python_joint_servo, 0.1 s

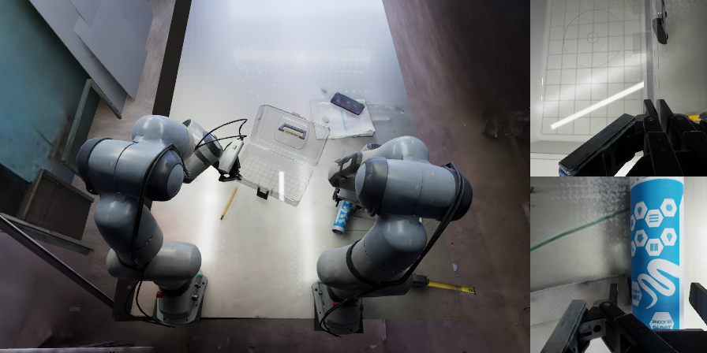R joints -4 5 -5 -157 5 148 5, 319 -341 28, -25 8 -97, 33 95 0, 72. L joints 2 9 -15 -145 -51 144 -36, 412 112 77, -9 -50 -86, -93 35 -10, 9. Camera -169 -17 1214, 46 1 -89, 5 -100 1
right.servo_j([-0.071, 0.096, -0.093, -2.737, 0.091, 2.583, 0.080])
right.gripper.move(0.072)
left.servo_j([0.029, 0.152, -0.256, -2.534, -0.894, 2.505, -0.631])
left.gripper.move(0.009)

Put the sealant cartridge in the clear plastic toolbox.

right.servo_j([-0.071, 0.086, -0.094, -2.739, 0.088, 2.573, 0.083])
right.gripper.move(0.068)
left.gripper.move(0.000)
